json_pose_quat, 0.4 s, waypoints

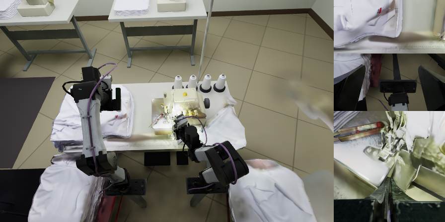R 303 -49 81, 82 52 -22, 53 -85 -1, 0. L 282 251 305, 49 0 -87, 0 -100 0, 87. Camera -195 -23 970, 57 1 -82, -2 -100 -2
{"right": {"position": [0.303, -0.049, 0.081], "rotation": [0.178, -0.752, -0.214, -0.597], "gripper": 0.000}, "left": {"position": [0.282, 0.251, 0.305], "rotation": [0.001, 0.968, 0.001, 0.252], "gripper": 0.087}}

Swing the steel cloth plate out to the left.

{"right": {"position": [0.288, 0.009, 0.111], "rotation": [0.252, -0.709, -0.269, -0.602]}, "left": {"position": [0.281, 0.251, 0.305]}}
